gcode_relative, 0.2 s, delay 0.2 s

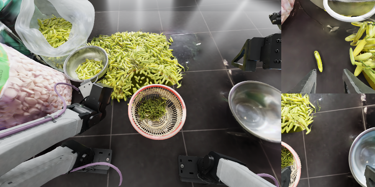R 272 -276 317, 48 1 -88, 0 -100 -1, 90. L 253 254 62, 58 47 -67, 61 -79 -3, 31. Camera 48 -2 562, 43 6 -90, 7 -100 -4

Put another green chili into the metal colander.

T2 G91 G1 X2.1 Y3.8 Z-6.7 A0.1 B-0.2 C0.6 S31.9
